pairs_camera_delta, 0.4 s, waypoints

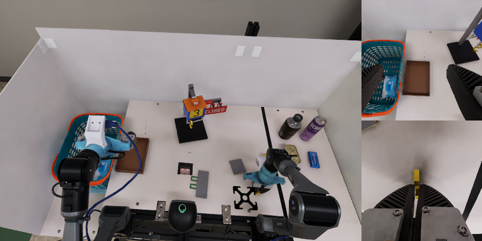R 342 305 920, -4 72 69, 99 10 -5, 6. L -230 50 723, 5 -28 96, 100 3 -4, 97. Camera 952, 1 -57 -82

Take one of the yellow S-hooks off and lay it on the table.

R: position x=+0 y=+3 z=-1 rotation rx=-0.8 ry=+0.1 rz=+0.0 grip=-6 | L: position x=+0 y=+0 z=+0
